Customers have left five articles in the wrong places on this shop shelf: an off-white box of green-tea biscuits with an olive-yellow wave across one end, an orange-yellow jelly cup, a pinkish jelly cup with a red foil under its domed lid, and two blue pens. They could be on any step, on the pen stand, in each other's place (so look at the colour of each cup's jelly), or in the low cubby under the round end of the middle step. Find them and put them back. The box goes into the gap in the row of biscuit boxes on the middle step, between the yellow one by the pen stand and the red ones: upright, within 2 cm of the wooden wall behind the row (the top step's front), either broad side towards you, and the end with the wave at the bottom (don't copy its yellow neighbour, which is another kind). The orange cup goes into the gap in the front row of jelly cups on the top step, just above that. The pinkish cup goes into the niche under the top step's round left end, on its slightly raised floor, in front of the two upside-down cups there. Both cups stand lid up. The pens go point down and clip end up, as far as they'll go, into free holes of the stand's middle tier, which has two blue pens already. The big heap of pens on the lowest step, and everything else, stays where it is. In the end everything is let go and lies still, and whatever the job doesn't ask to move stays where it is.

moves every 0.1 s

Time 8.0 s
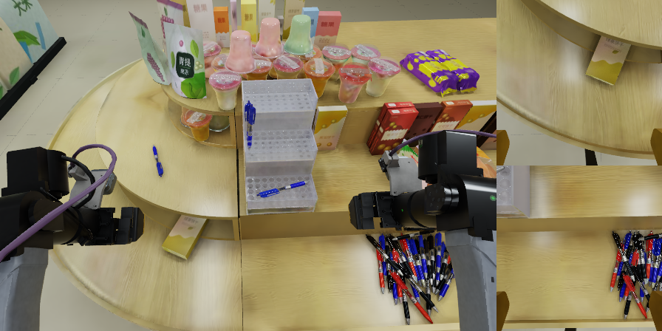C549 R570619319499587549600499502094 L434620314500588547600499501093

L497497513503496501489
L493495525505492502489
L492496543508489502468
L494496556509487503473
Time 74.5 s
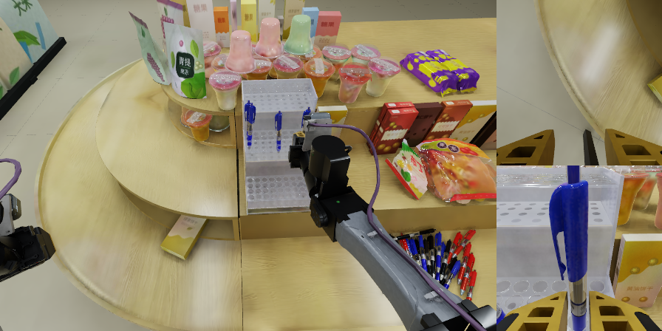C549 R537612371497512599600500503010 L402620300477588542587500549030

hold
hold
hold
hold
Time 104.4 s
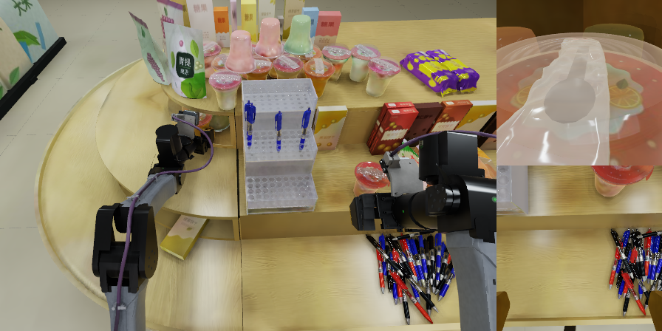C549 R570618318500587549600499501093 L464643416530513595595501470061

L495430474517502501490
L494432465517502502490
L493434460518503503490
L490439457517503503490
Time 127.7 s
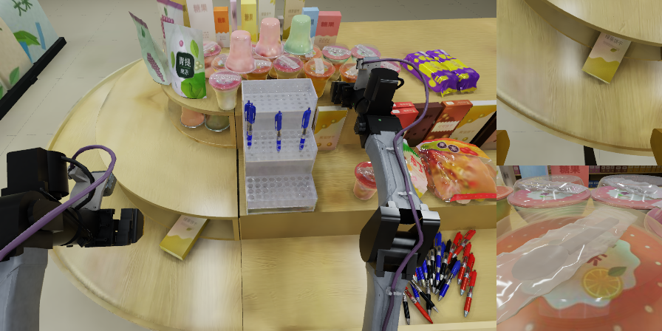C549 R578609421502515599600500498074 L434621313500589546600499502093

hold
hold
hold
R500502501
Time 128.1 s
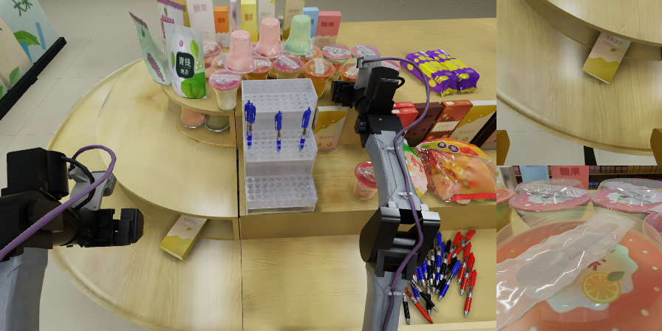C549 R578608421502515599600500498074 L434621313500589546600499502093

R500502501
R500502501
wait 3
R499476488505500499500 L502497508504498502500
R499451477510500499500 L504494516508496503500
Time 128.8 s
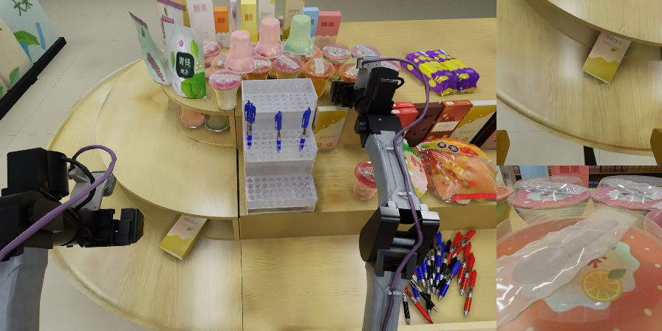C549 R578610421502516599600500498074 L435621314500589546600499502093

R499451468509500499500 L519494522512499503493
R499445461510500499500 L533493527515501503493
R499442455511499499500 L551493529519505501491
R498446454510499499500 L562492532521506500494
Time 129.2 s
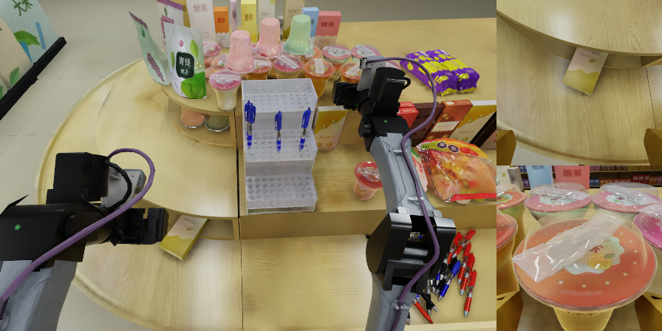C549 R577604413501516599600500499074 L450623318505585553600500491083

R500461454505499499500 L570493533523506498500
R502474454500500500500 L573491535525506496500
R507482448497502502500 L575493535525504495500
R510488441493503504500 L576492536526503494500
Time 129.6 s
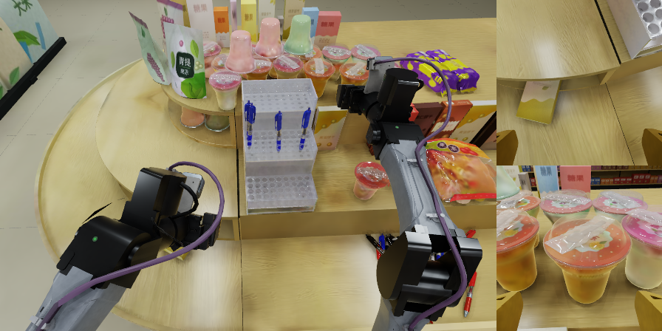C549 R576600401501519598600500499074 L476627322516577562597500474081

R518493427488505505500 L578489533527501492500
R523495417485507506500 L580491533527500491500
R528503410482510507500 L581493530526499489500
R530511407479511507500 L582493527526498488500
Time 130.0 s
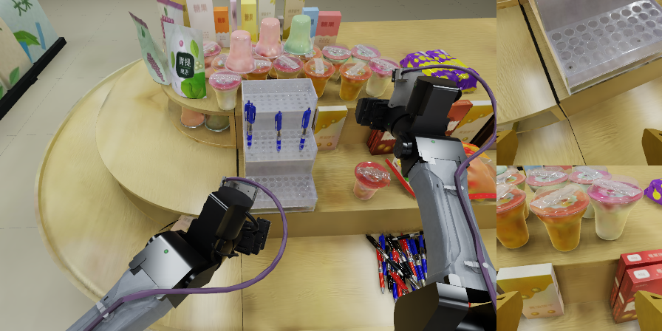C549 R584598378508532594600503491074 L503630325527563573593502464081

R530522408477512507500 L581491523527498488500
R530530409475513506500 L582490520528498488500
R528536409473513506500 L583484518528497485500
R526535409473514507500 L584477516529496482500
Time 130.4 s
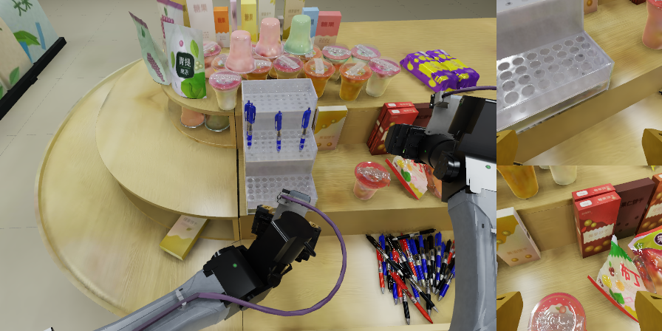C549 R595603352518552584597505475074 L530635327535546581591504458081

R524534407474515507500 L581481514528495481500
R522534406474516507500 L579483512527495481500
R519533407476516507500 L575485513525496481500
R518531409476516506500 L571487513523496481500
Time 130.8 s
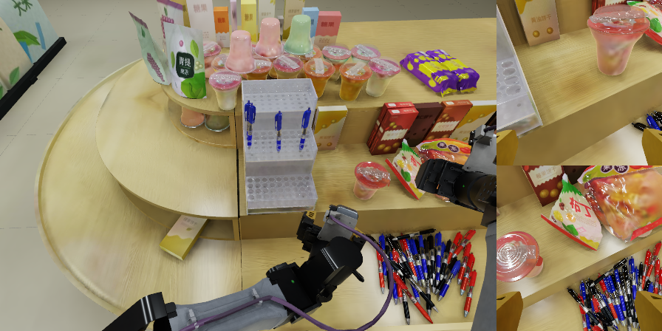C549 R604609327527570566590505457074 L555641328541527587590504457081

R515524417479515505500 L562490520519497483500
R511515424483514504500 L555493527516498485500
R507512435485512503500 L541487530513498487500
R504508442487511502500 L530481530511498488500
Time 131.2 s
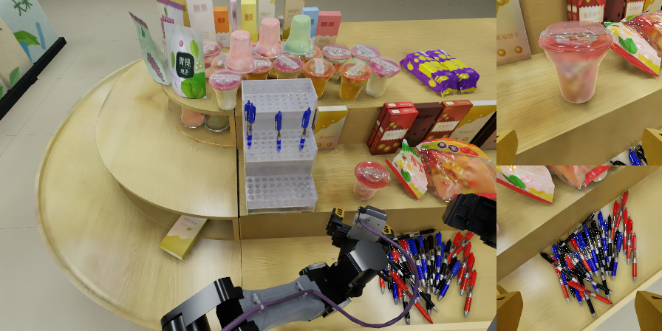C549 R611615307531581549582503443074 L572644334543514589590501456081

R501505453490509501500 L519481526507498491500
R499504460492507501500 L514485523505498494500
R497501469494505500500 L510492517503499496500
R495499475496504499500 L510500511
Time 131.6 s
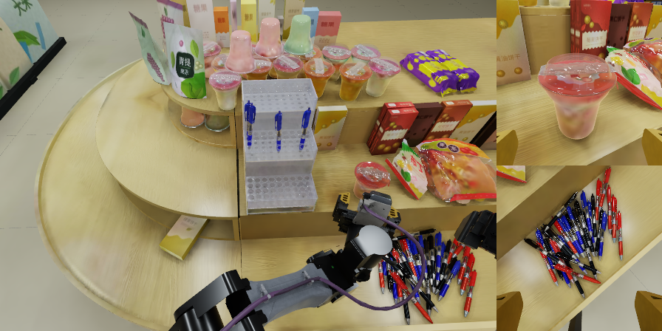C549 R613617299532585541578501438074 L575638341542507591591497458081

R493497481497502498500 L509505506
R493497484498502498500 L508507505
R494496485499502498500 L506515503500500502500
R494496486499502498500 L504523503499500504500
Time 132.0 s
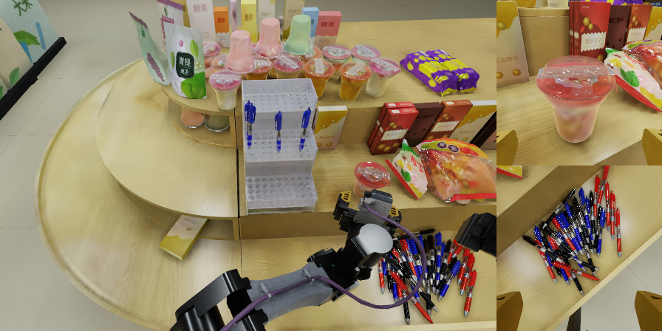C549 R612617298532586540578501437074 L575638341542507590591497458081

R497497489499502498500 L504523503499500504500
R499497492499502498500 L504522503499500503500
R499497492499502498500 L504521503499500503500
R499497492 L503521503499500503500
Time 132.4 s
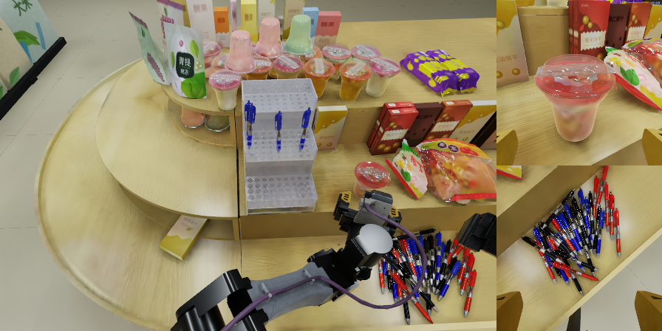C549 R613617298532586541578501437074 L576638341542507590591497458081

R499499492 L503521503499499503500
R499499491 L503520503499499503500
R498499492 L503520503499499503500
R498499492 L503520503499499503500
R498499493 L503520503499499503500
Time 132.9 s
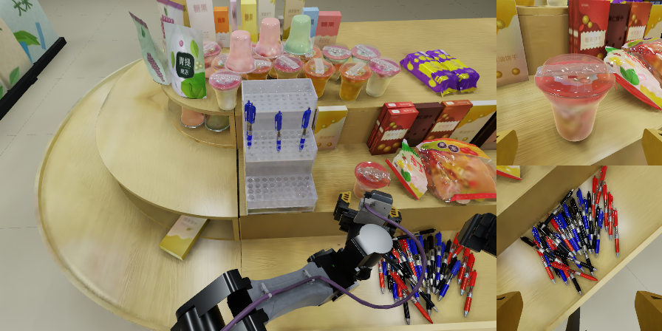C549 R613617297533586540578500437074 L576638341542507590591497458081

R498499493 L503520502499499503500
R498499493 L503517502
R498499493 L501507501
R498499493 L501500501
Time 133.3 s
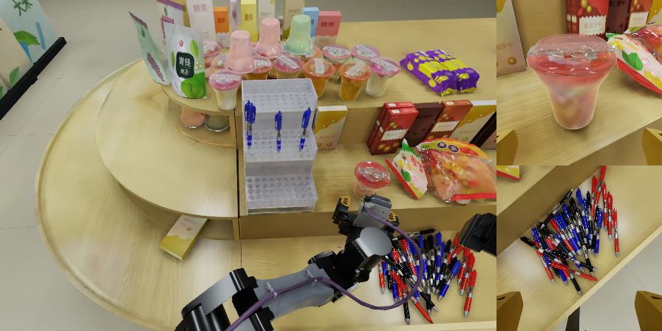C549 R613617297533586540577500437074 L576644341542510590591500458081

R497499493
R497499494
R496500495
R497501496
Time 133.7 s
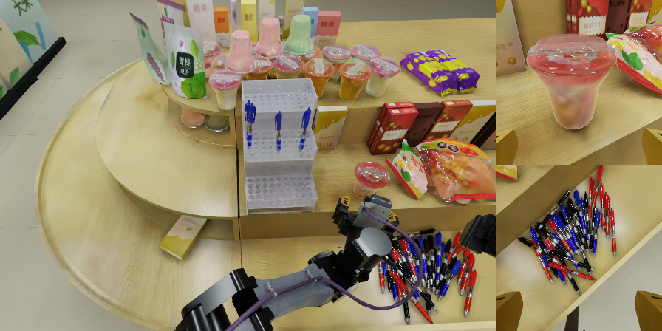C549 R613616296534585540577499436074 L576644341542510590591500458081

R498502497
R498502497
R497502497 L500497500
R497502498 L500496500
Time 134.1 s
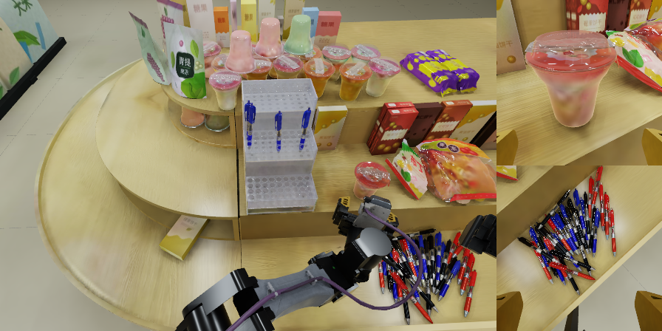C549 R613616296534585539577499436074 L577645341542511590591500458081

R497502498 L500495500
R497502498 L500495500
R497502498 L500495500
R497502498 L500495500
R497502498 L500495500
R497502498 L502497507500501500500
R498502498 L505499513500501501500
R498503499 L508502526
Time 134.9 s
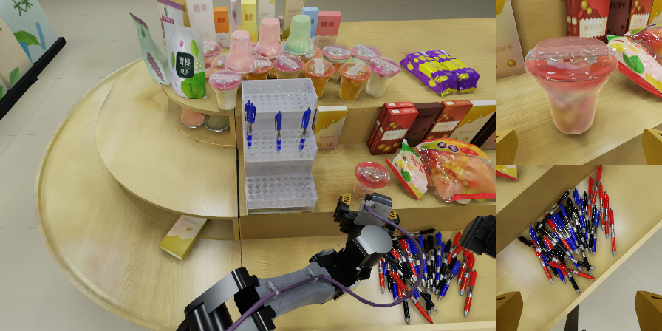C549 R612616296535585539577499436074 L577643344542509591591499458081

R499503500 L508508535499501503500
R500503500 L510513537498501504500
R500502500 L512515534497502504500
R500502500 L514513525497503504500
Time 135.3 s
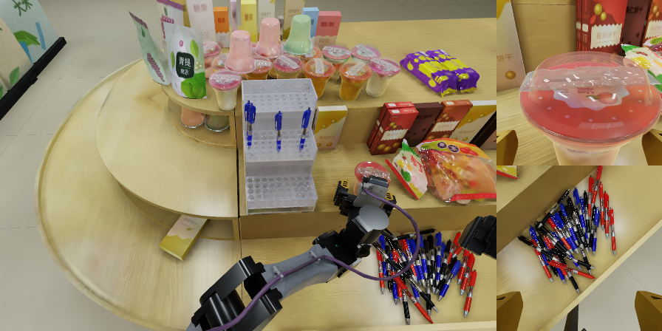C549 R612616296535585539577499436074 L580643357539507592592498461081

R500502500 L514511518497504504500
R500502500 L511510511497504504500
R500502500 L508509508498503504500
R500502500 L505510504498503504500
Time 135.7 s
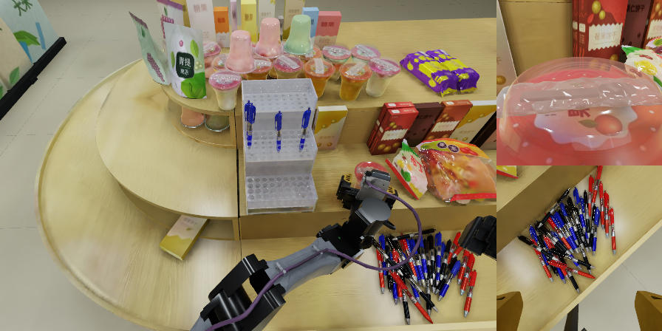C549 R612616296534585539577499436074 L583644360540507592592498460081

L503509502498503503500
L502508501498503503500
L502507501498503503500
L502509500498502503500
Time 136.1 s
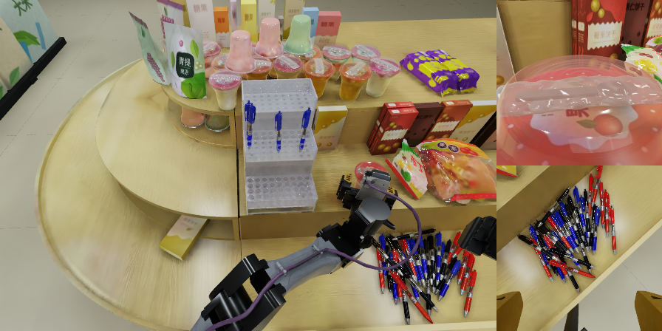C549 R612616295534586539577499436074 L583644361540507591592499460081

L501511500498502502500
L501511500498502502500
L501511500498502502500
L501511500498502502500
L501510500498502502500
L501510500498502502500
L501510500498502502500
L500510500498501502500
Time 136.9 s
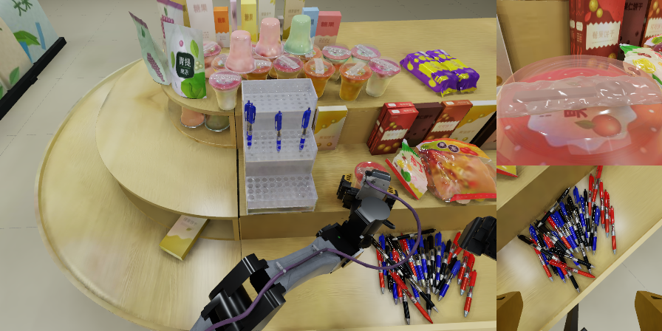C549 R612616295534586539577499436074 L583645361541507591591499459081

L500510500498501502500
L500510500498501502500
L500510500498501502500
L500510500498501502500
L500510500498501502500
L500510500498501502500
L500509500498501502500
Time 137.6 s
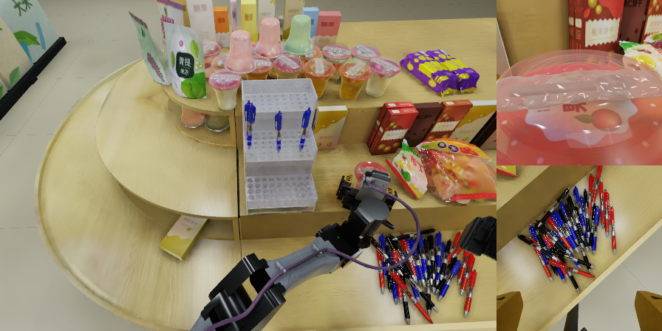C549 R612616295534586539577499436074 L583645361541508591591499458081

L500507500
L500505500
L500504500
L500504499
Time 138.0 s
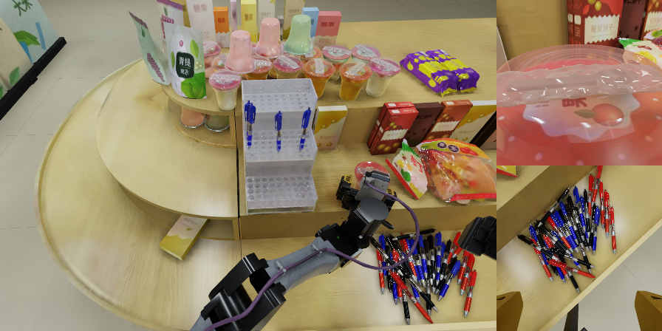C549 R612616295534586539577499436074 L583646361542509590591500458081

L500503499
L499503500
hold
hold
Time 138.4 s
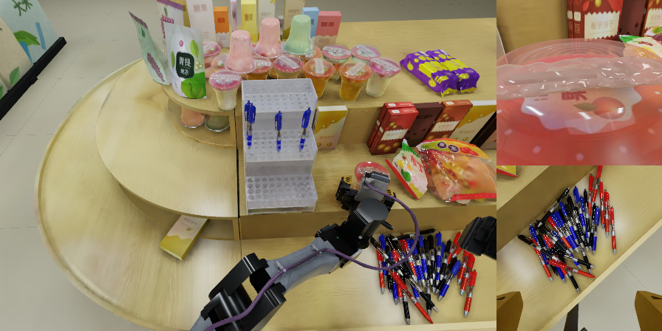C549 R612616295534586539577499436074 L583647361542509590591500458081

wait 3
L500500500
L500499500500500500491
L500499500500500500491
L500498500500500500482
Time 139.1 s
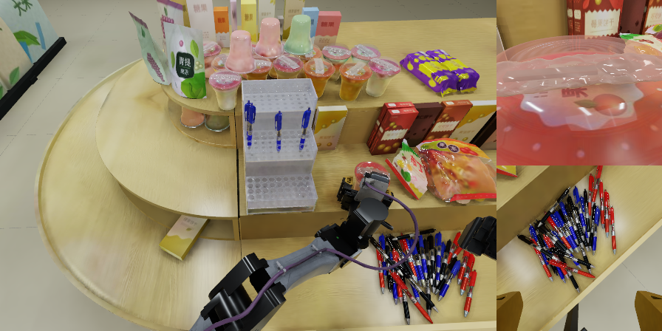C549 R612616295534586539577499436074 L583648361542510590591501458069

L500499500500500500482
L500498500501500500482
L500498500501500500482
L500498500501500499491
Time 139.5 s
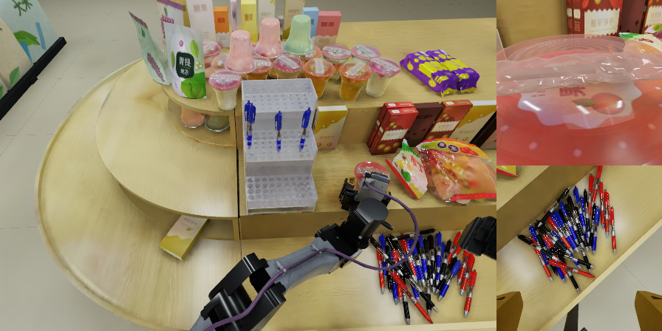C549 R612616295534586539577499436074 L583648361542510590591501458061

L500498500501500499491
L500498500500500499491
hold
L500498500
L500498500
L500498500
hold
L500498500
L500498500
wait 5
L496453496506499491490
L492408492511499483490
L491404491510498484490
L490400489510498485490
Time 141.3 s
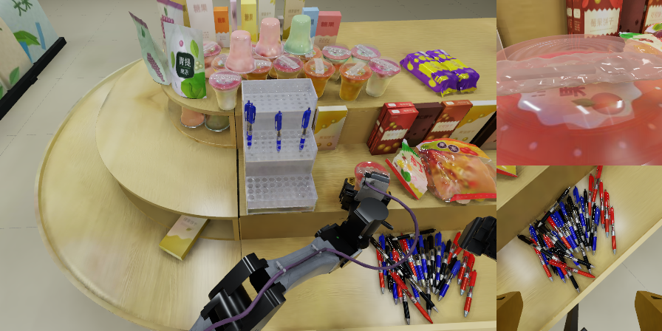C549 R612616295534586539577499436074 L583648361542510590591501458061

L487399485508498486490
L484399481508498486490
L476391473508498485490
L470389466508498485490
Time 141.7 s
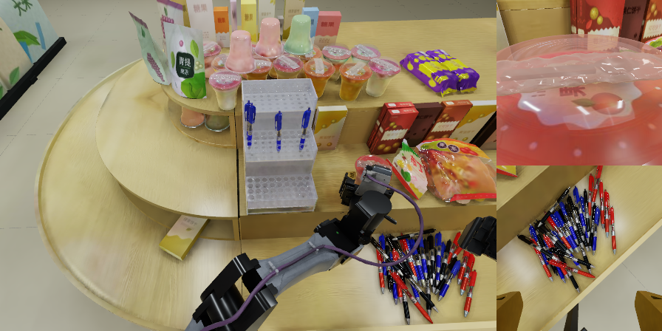C549 R612616295534586539577499436074 L580638358542512590591500458061

L458388464509499483490
L449387466511500481490
L436397470511500484490
L429404474512500486490
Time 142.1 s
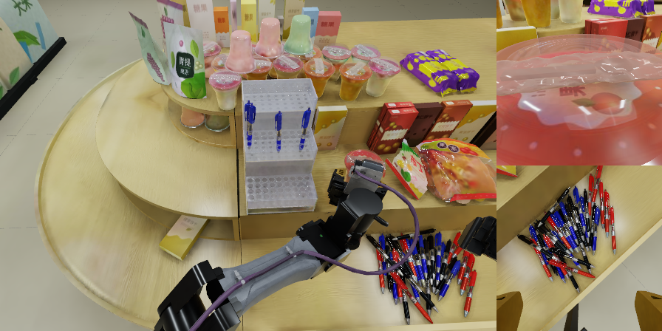C549 R612616295534586539577499436074 L566625349543512590590499457061

L423413480513499487490
L421418484513499487490
L423430484512499490490
L426439482510500493490
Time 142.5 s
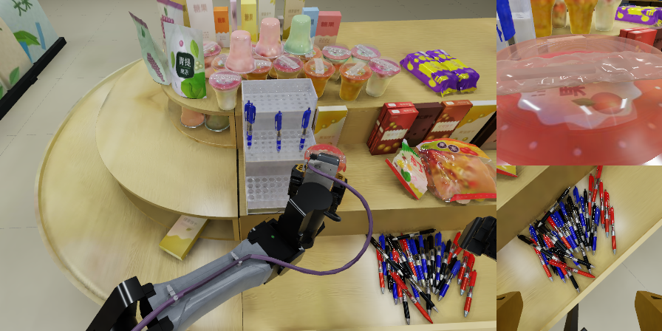C549 R612616295534586539577499436074 L542618348540512591592499460061

L426443480511501493490
L424446481511501494490
L422442482515500492490
L422437484519499491490
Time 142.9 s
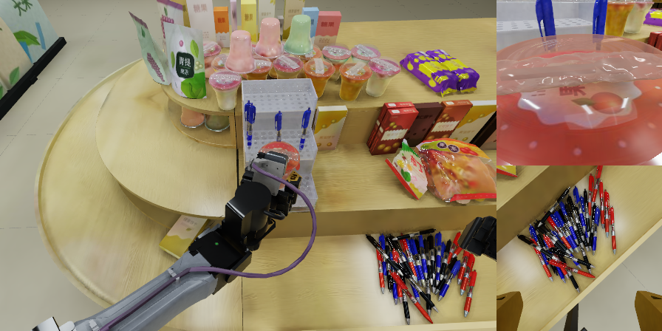C549 R612616295534586539577499436074 L516615346537512592593498463061

L428442488520499492490
L434446492521499493490
L444460504519499495490
L451473513517499497490
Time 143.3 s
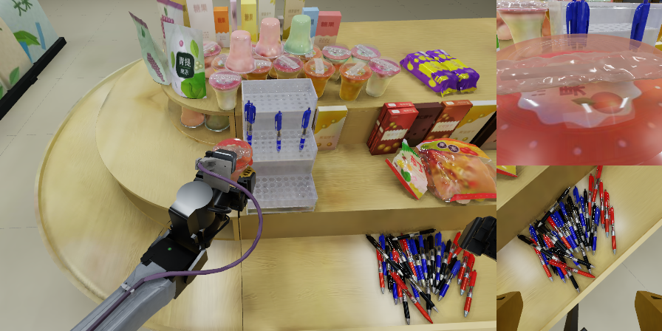C549 R612616295534586539577499436074 L492615350531509595595498469060

L453479521517499498490
L452482526518499499490
L453480535519499500490
L453475541521500501490
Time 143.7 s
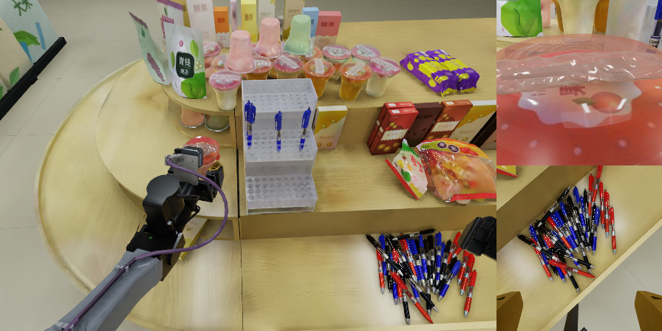C549 R612616295534586539577499436074 L473625362524510597597498476060

L458476544520500502490
L462475546520501503490
L473466546521502503490
L481460547522502503490
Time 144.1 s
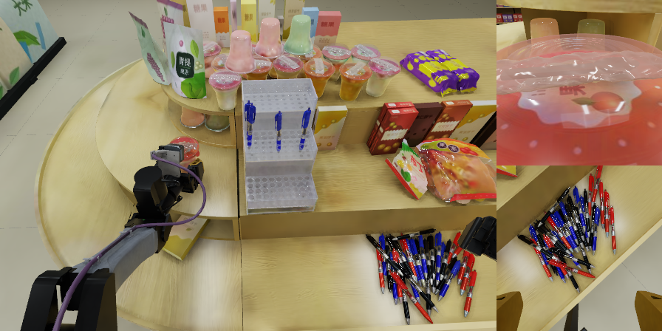C549 R612616295534586539577499436074 L458639378520514597598497480060

L495459546519501503490
L504461546516500503490
L509457542515500502490
L510455539515500502490
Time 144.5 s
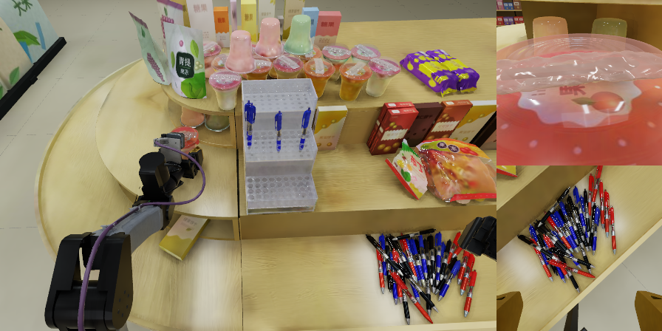C549 R612616295534586539577499436074 L456641393520512597598498480060

L512456534514500502490
L513458530513500501490
L512460528511500501490
L510461527511499501490
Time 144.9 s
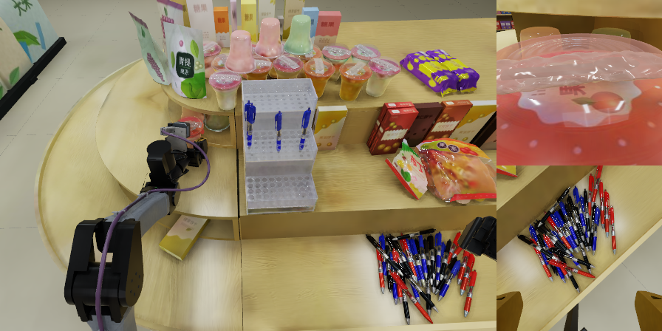C549 R612616295534586539577499436074 L459640401521511597598498479060

L510461527511499500490
L510461527511498500490
L510461526511498500490
L510460525511498500490
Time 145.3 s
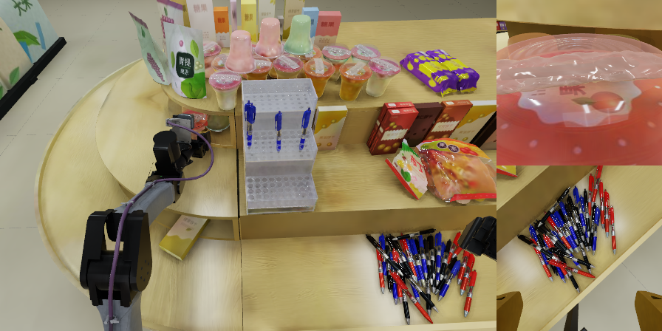C549 R612616295534586539577499436074 L461640410522510597598498479060

L509462523512498500490
L509465522512498500490
L508466516512498500490
L508466511512499500490
